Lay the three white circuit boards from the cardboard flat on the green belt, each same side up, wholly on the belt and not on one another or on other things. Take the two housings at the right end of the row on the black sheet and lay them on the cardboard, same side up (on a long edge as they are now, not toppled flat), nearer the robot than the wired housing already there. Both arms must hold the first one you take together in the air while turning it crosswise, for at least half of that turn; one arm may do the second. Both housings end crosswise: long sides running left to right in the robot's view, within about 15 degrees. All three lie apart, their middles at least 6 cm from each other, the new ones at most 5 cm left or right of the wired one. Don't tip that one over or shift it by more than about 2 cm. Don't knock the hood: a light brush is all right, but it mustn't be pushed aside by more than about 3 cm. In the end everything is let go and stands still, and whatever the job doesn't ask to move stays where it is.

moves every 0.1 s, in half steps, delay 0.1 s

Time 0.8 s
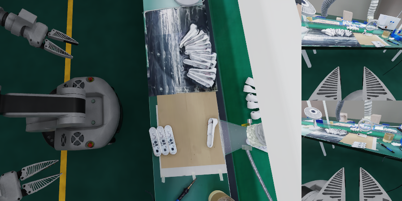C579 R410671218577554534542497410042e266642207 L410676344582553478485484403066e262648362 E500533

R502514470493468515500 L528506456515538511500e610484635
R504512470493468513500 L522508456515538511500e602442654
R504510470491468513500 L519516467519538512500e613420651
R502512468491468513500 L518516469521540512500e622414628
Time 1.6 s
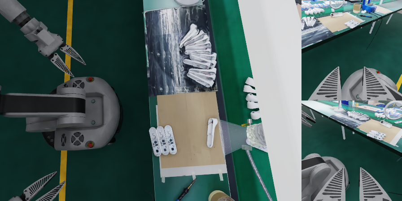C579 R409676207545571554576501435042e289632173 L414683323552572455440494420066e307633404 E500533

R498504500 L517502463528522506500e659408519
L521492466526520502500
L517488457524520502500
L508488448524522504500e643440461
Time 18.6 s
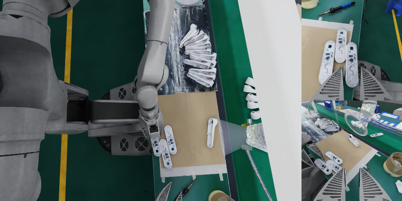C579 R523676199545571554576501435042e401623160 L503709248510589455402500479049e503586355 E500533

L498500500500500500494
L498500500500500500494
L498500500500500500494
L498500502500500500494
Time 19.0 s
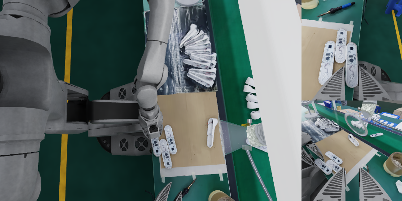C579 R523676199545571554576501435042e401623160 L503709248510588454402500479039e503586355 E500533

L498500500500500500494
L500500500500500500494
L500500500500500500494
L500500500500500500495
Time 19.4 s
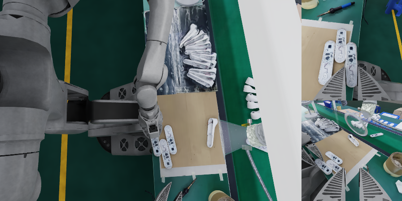C579 R523676199545571554576501435042e401623160 L503709248510588454402500479033e503586356 E500533

L500500500500500500495
L500476500500500500507
L500452500
L506438500
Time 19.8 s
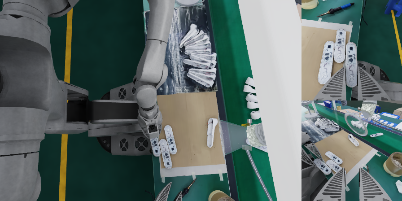C579 R523676199545571554576501435042e401623160 L502707248510588454402499479033e502584356 E500533

L506440502
L506462502
L506486502e497500508
L504498502e500508506
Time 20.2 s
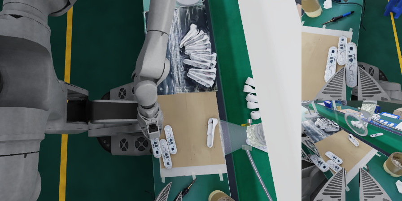C579 R523676199545571554576501435042e401623160 L502698248510588454402500479033e502578357 E500533

hold
hold
hold
L520498522500492500500
L539496545500484500500
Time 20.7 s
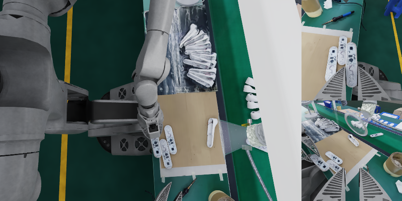C579 R523676199545571554576501435042e401623160 L503698248510588454402500479033e502579358 E500533

L546496556500482500500
L548494556500482500500
L548494556500482500500
L548494556500482500500e472506552
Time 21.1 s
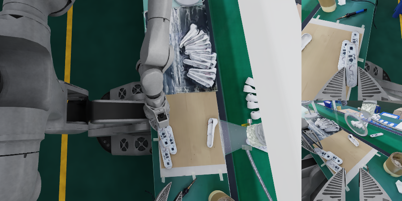C579 R523676199545571554576501435042e401623160 L512697259516588456406500467033e497578368 E500533

L546494556498480500500e472510552
L543500560500480502500
L546498558500482500500
L550496558500482500500
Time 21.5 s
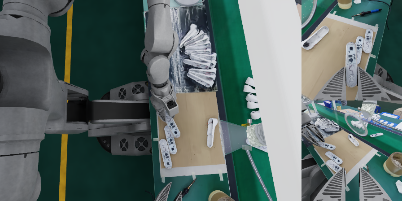C579 R523676199545571554576501435042e401623160 L521696270521588458411500455033e492579377 E500533

L550496558500482500500
L551496560500480500500e471508536
L549498560500480500500e471510534
L545506562500482500500
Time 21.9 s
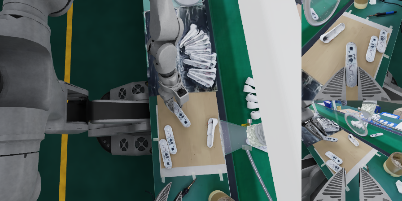C579 R523676199545571554576501435042e401623160 L530695279526588460416500446033e488578383 E500533

L545504560500482500500
L549500560500482500500
L550500558500480500500
L550498558500480500500
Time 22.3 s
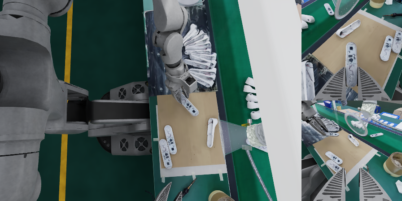C579 R523676199545571554576501435042e401623160 L539696293531588464425500434033e483579388 E500533

L550498556500482500500
L550496556500482500500
L550496556500480500500e483512515
L550496556500480500500e485514515
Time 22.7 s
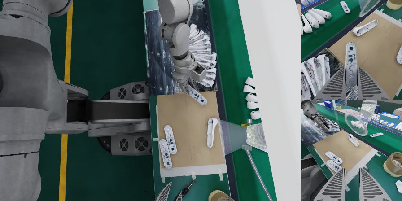C579 R523676199545571554576501435042e401623160 L549695304536588469433501425033e480579391 E500533

L537512561500482502500
L539508559500482502500
L546500558500482500500
L546498556498482500500
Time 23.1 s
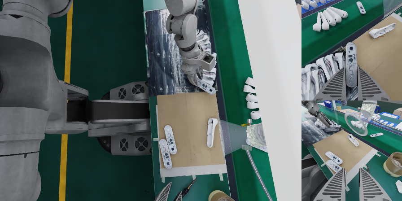C579 R523676199545571554576501435042e401623160 L558696315539588474443501418033e477580393 E500533

L548498556498480500500
L548498556500480500500
L548498554500482500500
L548498552498482500500
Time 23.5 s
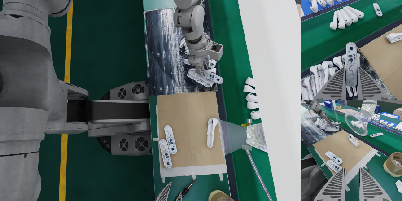C579 R523676199545571554576501435042e401623160 L566696326542588479453501412033e477580393 E500533

L548498552498482500500e502512498
L548498552500482500500e504514496
L538510555500482502500
L538508553500482502500
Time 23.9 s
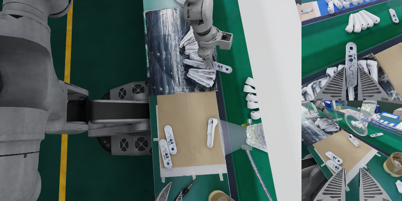C579 R523676199545571554576501435042e401623160 L577695338545588485466501406033e478582392 E500533

L544502552498482500500
L546500552498482500500
L546500552498482500500
L546500550500482500500
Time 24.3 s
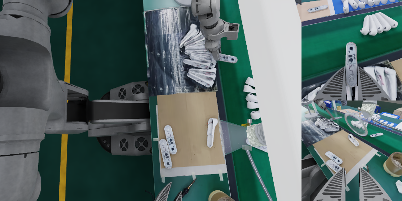C579 R523676199545571554576501435042e401623160 L584696349546588490477501403033e480582391 E500533

L546500550500482500500
L546500550498482500500
L546504550498482500500
L546508548498482502500
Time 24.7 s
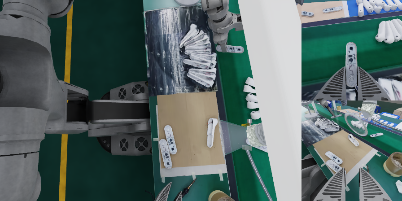C579 R523676199545571554576501435042e401623160 L595696362548588497491501400033e485583386 E500533

L542528533498486502500e531528466
L534542521500492500500e529534466
L509548511
L510538503
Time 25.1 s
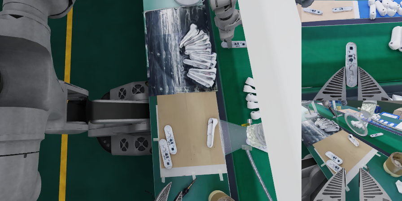C579 R523676199545571554576501435042e401623160 L602700368548588500499500400033e490586381 E500533

L514534501
L508536501
L508528499
L506522498
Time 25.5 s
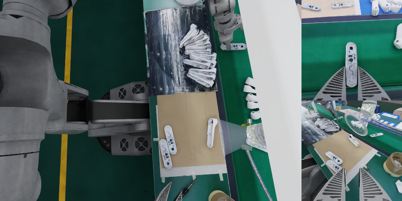C579 R523676199545571554576501435042e401623160 L604707369547588500499500400033e493590377 E500533

L504518500
L502516500
L500514500
L500512500
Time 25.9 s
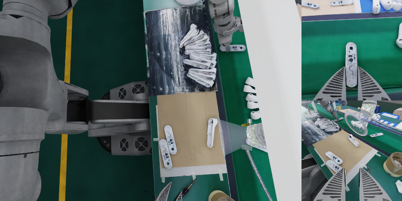C579 R523676199545571554576501435042e401623160 L605710369547588500499500400033e494591375 E500533

L502512502
L502512502
L500510500
L500508500
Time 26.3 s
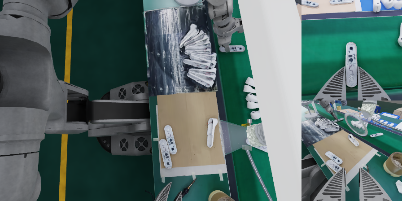C579 R523676199545571554576501435042e401623160 L605712369547588500499500400033e494592374 E500533

L500506500500500500515
L502504500500500500515
L502502502500500500510
hold
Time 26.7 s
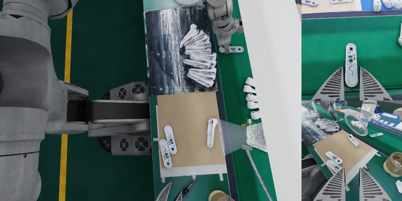C579 R523676199545571554576501435042e401623160 L605713369547588500500500400045e494593374 E500533

hold
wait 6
L496472500
L492444499
L488424495
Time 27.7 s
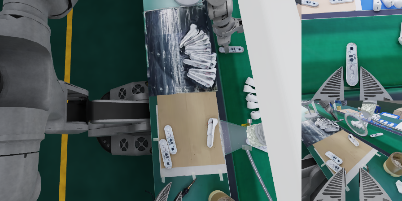C579 R523676199545571554576501435042e401623160 L604712369547588501499501400047e494592374 E500533

L484424495
L474440478498506500509
L467456461498512500509
L462476449498516500506
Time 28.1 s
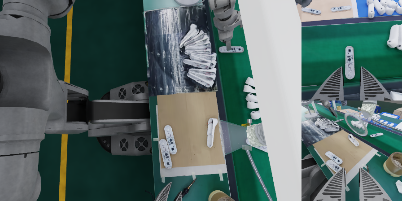C579 R523676199545571554576501435042e401623160 L601700367547588500498501400050e489586382 E500533

L460486443500518500500e472506530
L459492441500520500500e474512526
L452508444500520502500
L454508444500518502500
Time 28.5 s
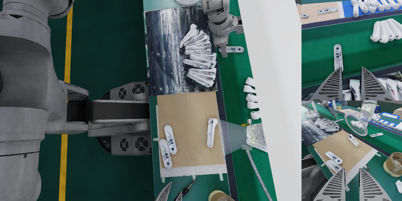C579 R523676199545571554576501435042e401623160 L594695356547588493485500401055e484586387 E500533

L459500441500518500500
L458498443500520500500
L458498445500520500500
L456500442500520500500
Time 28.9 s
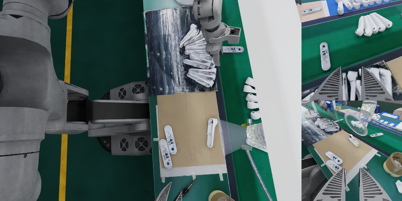C579 R523676199545571554576501435042e401623160 L584696342545588486471500404055e480587390 E500533

L457502440500520500500
L456502442500520502500
L456502442500520502500
L458500443500518500500e496516504
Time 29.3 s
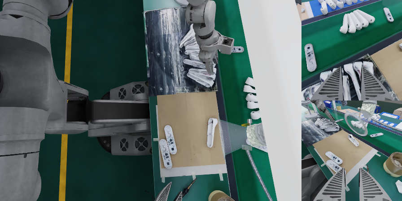C579 R523676199545571554576501435042e401623160 L577696332543588481459500409055e479587391 E500533

L459498441500518500500e496518504
L452508442502520502500
L455504440502520500500
L457498436500520500500
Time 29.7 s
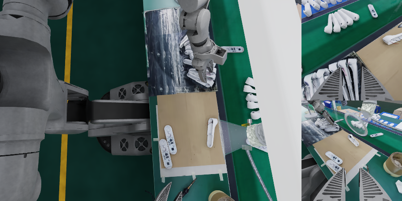C579 R523676199545571554576501435042e401623160 L568696319540588475446500416055e479589391 E500533

L457500440500520500500
L457502440500520500500
L455502438500520502500
L455500438500522502500
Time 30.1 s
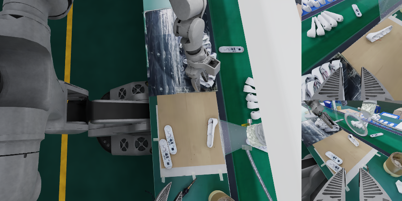C579 R523676199545571554576501435042e401623160 L560696307537588470436500423055e480590390 E500533

L459498439500522500500e511516489
L459498439500520500500e513516487
L451504438500520502500
L455502438500520500500
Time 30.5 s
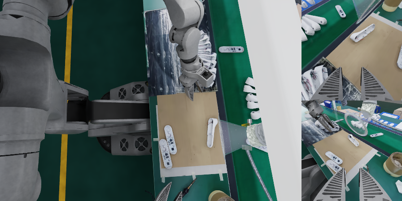C579 R523676199545571554576501435042e401623160 L553696295532588465426500433055e483592388 E500533

L457500438500520500500
L455500438500520500500
L457500438500520500500
L457500438500522500500
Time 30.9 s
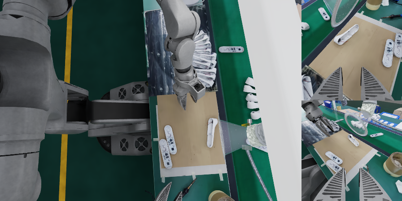C579 R523676199545571554576501435042e401623160 L544697283527588461417500444055e486593384 E500533

L457500438502522500500
L459500439502520500500
L461500439500520498500
L461504441500520498500
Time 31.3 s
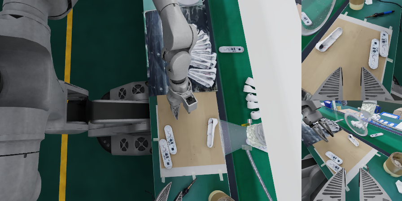C579 R523676199545571554576501435042e401623160 L536697271521588458410500456055e491595378 E500533

L457504438500520500500
L473502462500514500500
L480502468500512500500
L480504468500512500500e516488475
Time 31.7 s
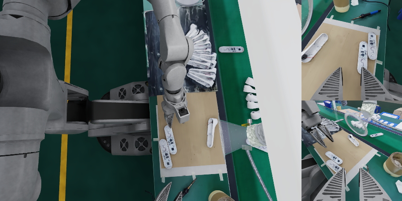C579 R523676199545571554576501435042e401623160 L529698262516588455406500465055e494596373 E500533

L477502464500512500500e518486473
L496494478500506498500
L495496482500504498500
L491500483500506498500
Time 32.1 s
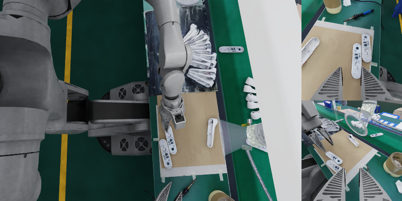C579 R523676199545571554576501435042e401623160 L525700256513588455404499472055e497595369 E500533

L489500483500506500500
L491500485
L495498488500504500500
L495500490e507486489
